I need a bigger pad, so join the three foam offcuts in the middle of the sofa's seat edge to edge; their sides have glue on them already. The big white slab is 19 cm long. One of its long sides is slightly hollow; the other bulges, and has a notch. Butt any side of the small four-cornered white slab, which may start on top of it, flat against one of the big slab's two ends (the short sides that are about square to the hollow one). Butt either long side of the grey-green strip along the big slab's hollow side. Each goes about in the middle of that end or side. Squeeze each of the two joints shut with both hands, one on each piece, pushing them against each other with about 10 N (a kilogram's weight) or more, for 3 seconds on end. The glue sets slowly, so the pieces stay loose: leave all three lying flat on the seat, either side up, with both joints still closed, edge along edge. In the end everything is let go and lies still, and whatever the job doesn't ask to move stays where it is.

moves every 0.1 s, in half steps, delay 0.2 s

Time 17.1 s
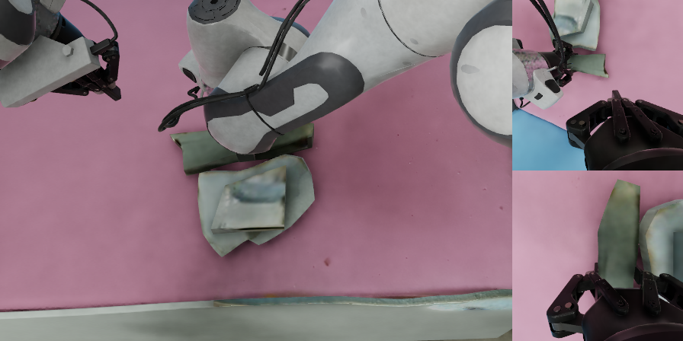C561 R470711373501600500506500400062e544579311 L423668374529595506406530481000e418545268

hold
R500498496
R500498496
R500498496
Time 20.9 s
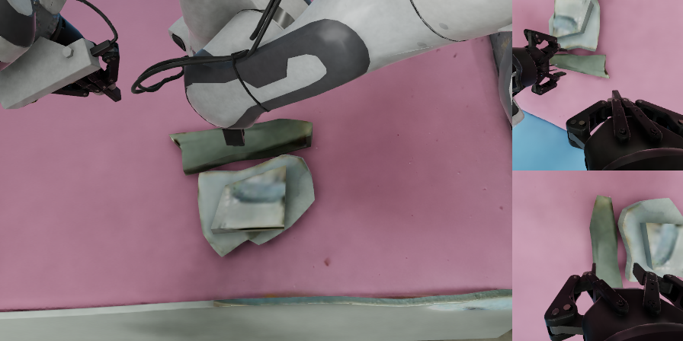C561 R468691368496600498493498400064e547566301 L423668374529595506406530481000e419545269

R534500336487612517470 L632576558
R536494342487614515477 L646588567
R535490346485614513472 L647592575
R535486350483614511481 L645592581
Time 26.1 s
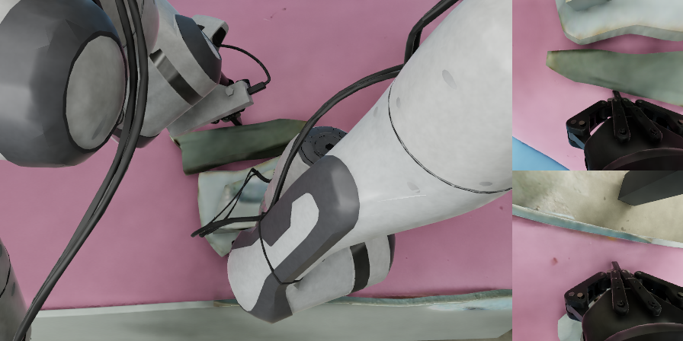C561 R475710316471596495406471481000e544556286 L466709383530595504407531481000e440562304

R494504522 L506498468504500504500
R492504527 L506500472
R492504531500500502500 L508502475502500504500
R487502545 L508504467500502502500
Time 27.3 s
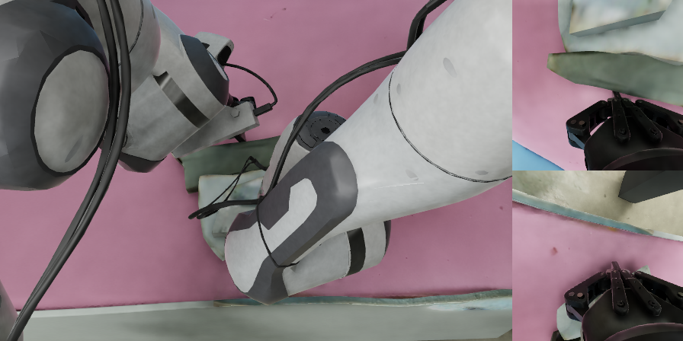C561 R475709320472596494406471481000e544556286 L467708375530595505406530482000e440558299

R480494585509508509500 L519518435490506501500
R480494585509508509500 L519518435488504501500
R480494585509508509500 L519518435488504501500
R480494585509508509500 L519518435488504501500
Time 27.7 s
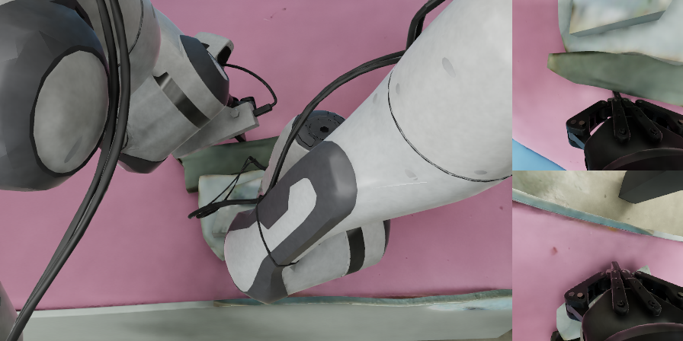C561 R475710320472596494406471481000e544556286 L467708375530595505406530482000e440558299

R480494585509508509500 L519518435488504501500
R480494585509508509500 L519518435488504501500
R480494585511508509500 L519518435488504501500
R480494585511508509500 L519520435488504501500
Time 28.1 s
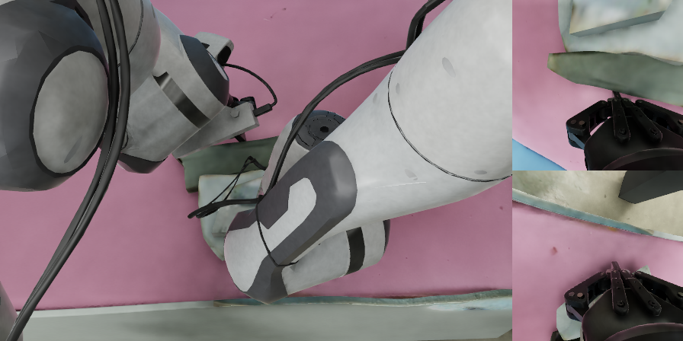C561 R475709320472596494406471481000e544556286 L467708375530595506406530482000e440558299

R480494585511508509500 L519520435488504501500
R480494585511508509500 L519520435488504501500
R480494585511508509500 L519520435488504501500
R480494585511508509500 L519520435488504501500
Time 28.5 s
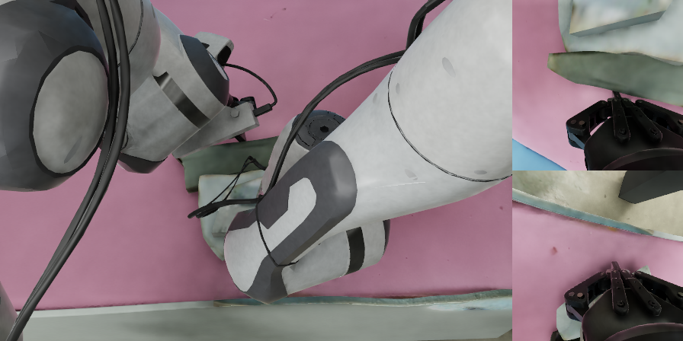C561 R475709320472596494406471481000e544556286 L467708375530595506406530482000e440558299

R480494585511508509500 L519520435488504501500
R480494585511508509500 L519520435488504501500
R480496585511508509500 L519520435488504501500
R480496585511508509500 L519520435488504501500
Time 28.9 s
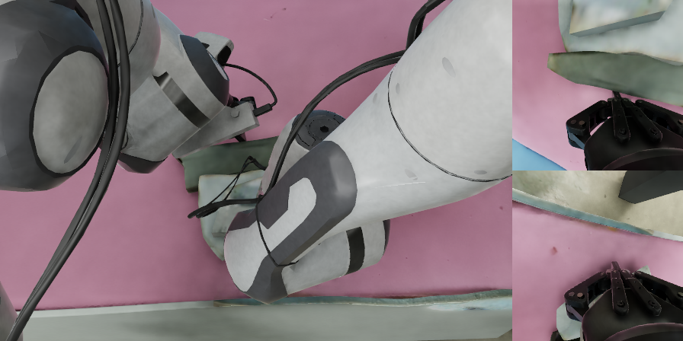C561 R475709320472596494406471481000e544556286 L467708375530595506406530482000e440558299

R480494585511508509500 L519520435488504501500
R480494585511508509500 L519520435488504501500
R480496585511508509500 L519520435488504501500
R480496585511508509500 L519520435488504501500
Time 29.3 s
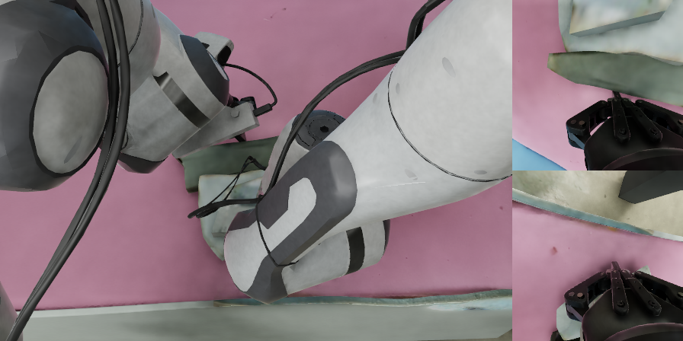C561 R475709320472596494406471481000e544556286 L467708375530595506406530482000e440558299

R480496583511508509500 L519520435488504501500
R480496583511508509500 L519520435488504501500
R480496583511508509500 L519520435488504501500
R480496583511508509500 L519520435488504501500
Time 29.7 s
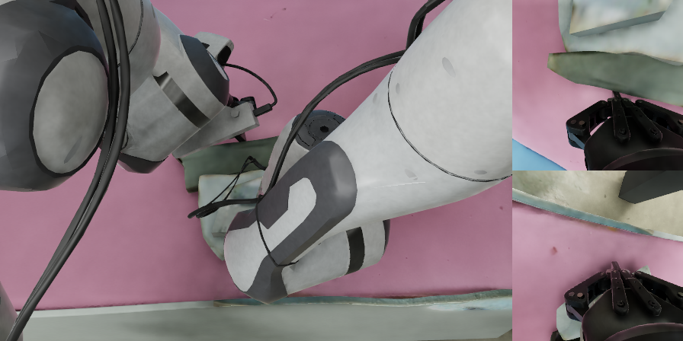C561 R475709320472596494406471481000e544556286 L467708375530595506406530482000e440558299

R480496583511508509500 L519520435488504501500
R480496585511508509500 L519520435488504501500
R480496585511508509500 L519520435488504501500
R480494585511508509500 L519520435488504501500
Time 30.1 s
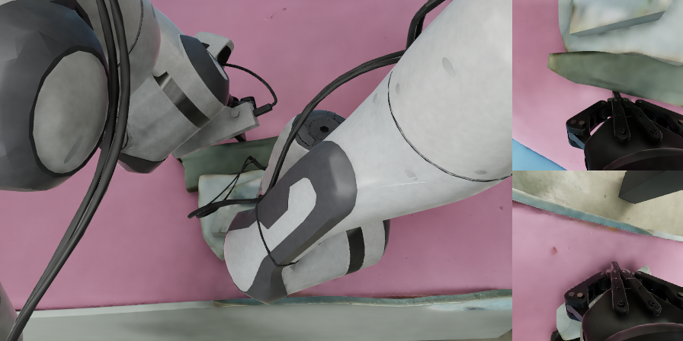C561 R475709320472596494406471481000e544556286 L467708375530595506406530482000e440558299

R480496583511508509500 L519520435488504501500
R480496583511508509500 L519520435488504501500
R480496583511508509500 L519520435488504501500
R480496583511508509500 L519520435488504501500
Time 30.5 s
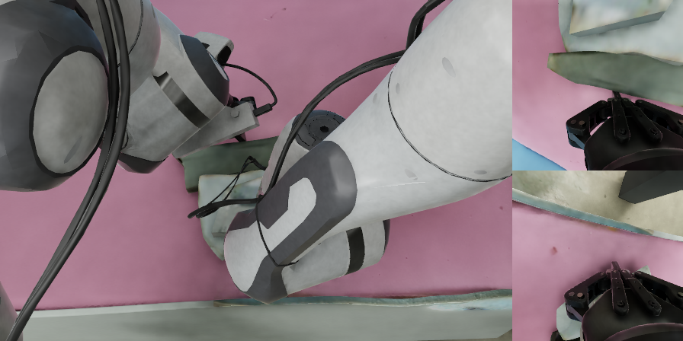C561 R475709320472596494406471481000e544556286 L467708375530595506406530482000e440558299

R480496583511508509500 L519520435488504501500
R482496577509506509500 L516518441490504501500
R483496571510506507500 L514518449490504501500
R488498555508506507500 L510514467492504501500
R491500537508504507500 L505512486494502502500
R497500520506504504500 L499508508496502502500
R500502500504502504500 L494506528498500504500
R505500482 L494472534
R511500463500500502500 L493438538500500502500
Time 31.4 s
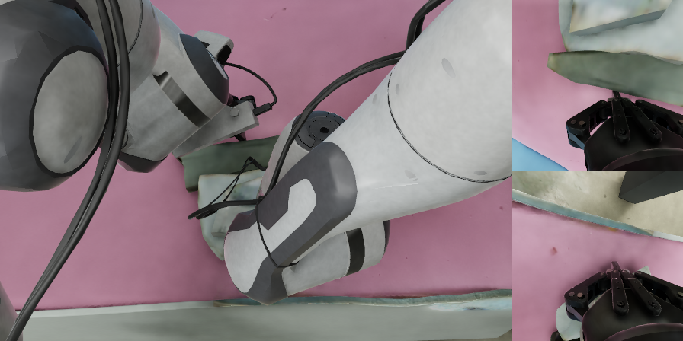C561 R475709320472596494406471481000e544556286 L467708375530595506406530482000e440558299

R513468465 L486404527502506504500
R512432477 L481380513504514504500
R513402491 L444404472509542513500
R518388499 L406438435515568519500
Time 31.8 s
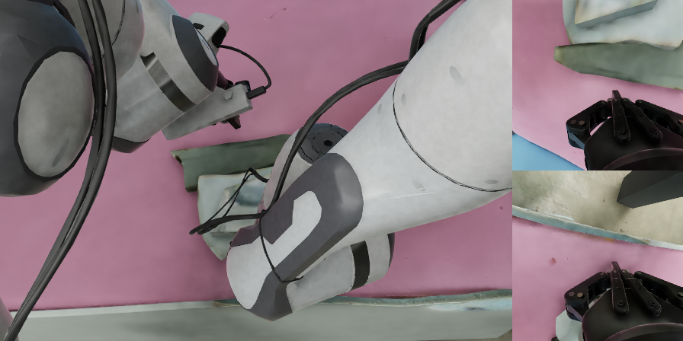C561 R474708315471595493407470481000e545555284 L465700380529596505406529485000e437556296

R522406504 L377472405518590523500
R522426506504498496500 L363492392518602525500
R518456505504496496500 L357496391516608525500
R512474505 L359494398516610523500
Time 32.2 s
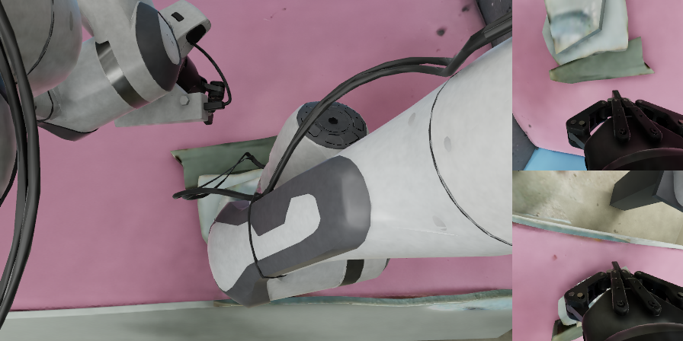C561 R475693313470595493406470483000e547547266 L450691370521598503405519526000e430549283

R501488512506486500514 L361492402514610523500
R491496519508476501505 L362490406513610521500
R473500534514450497518 L368490410511608521500
R458504549519428493509 L374488415509606519500
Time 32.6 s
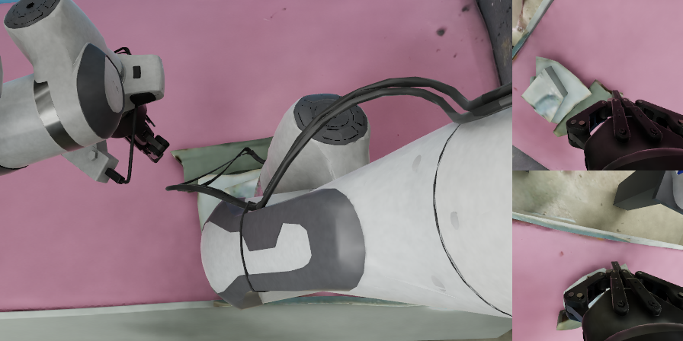C561 R476690313473596495406473480006e546546257 L431692356511599499428509569000e423545273

R437506562521412493528 L400488435507586515500
R423508571518406495519 L427488453505566510500
R417514570512400497531 L460490477506540506500
R417518566509398493525 L480492495504522504500
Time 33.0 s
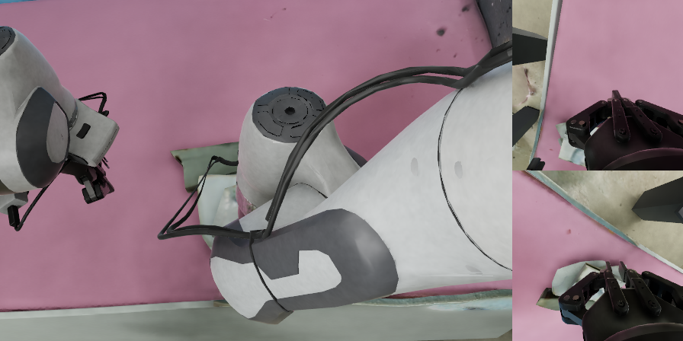C561 R475690318484599499418486444023e547547263 L412692343502600498469503595000e418544262

R419520566507394490532 L490494505504512504500
R419520568505392488523 L491494511504506504500
R423522569503392486528 L491496513504504504500
R425524569501394486519 L491496513
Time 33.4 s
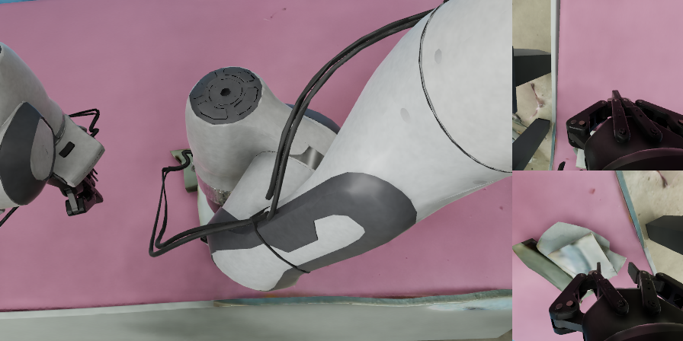C561 R466691326491600501456497410058e548551278 L410691340501600499481502598000e416544258

R436524559499414490517 L491496513
R446526548497434492508 L493496512
R463526535494458496505 L493496510
R474524524494476500500 L495498508
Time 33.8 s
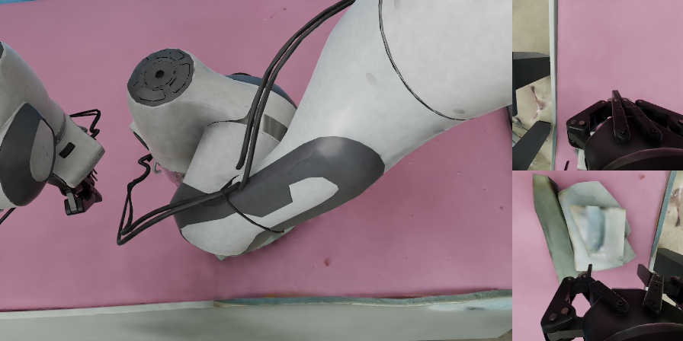C561 R458691334500600502506502400088e545558289 L409691340500600500483500599000e416544258

R481522519494486502500 L498498506
R485518517496490502500
R487518515496490502500
R487516515498492502500
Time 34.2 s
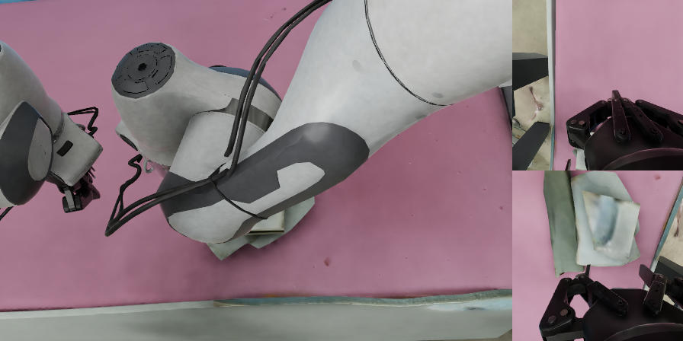C561 R456692335501600501513501401087e544560292 L409690341499600500483499599000e416544258

R489516511498494502500
R491512507
R494508504
R496502502
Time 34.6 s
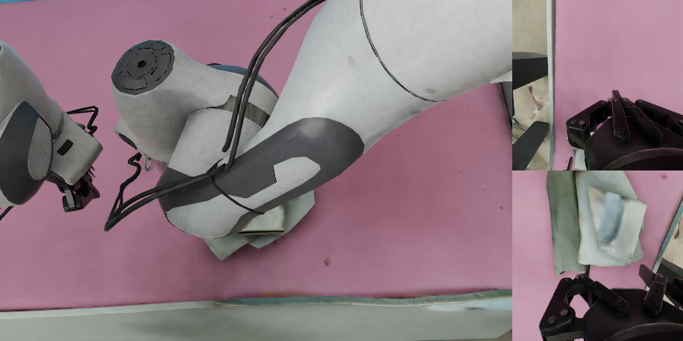C561 R455694337501600500516500401087e543562294 L409690341499600501482499598000e416544258

hold
R500496500
R502496498
R502496498
